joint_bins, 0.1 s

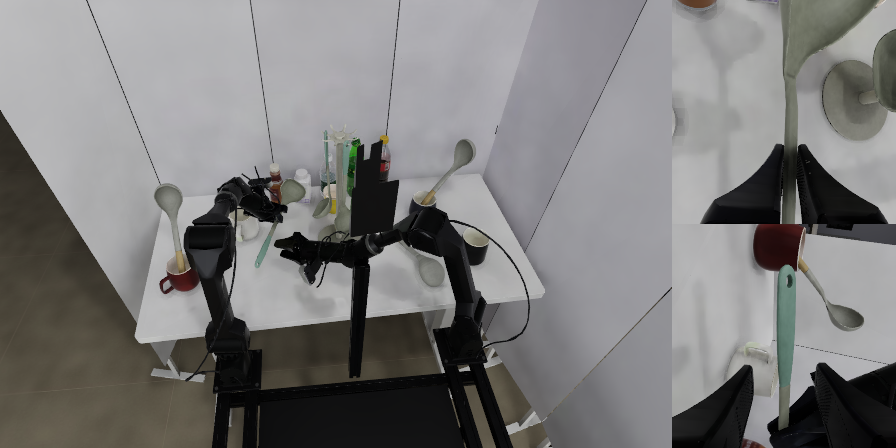R joints 56 116 -60 -16 -40 -91, 270 169 124, 38 90 -21, -6 25 97, 43. L joints -4 97 -73 -33 51 28, 392 176 127, 30 -46 -83, -36 -86 35, 9. Camera -544 105 1044, 69 -8 -71, -12 -99 0

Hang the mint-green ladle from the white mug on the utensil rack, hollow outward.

128 128 128 128 128 129 111 128 128 128 128 128 128 0
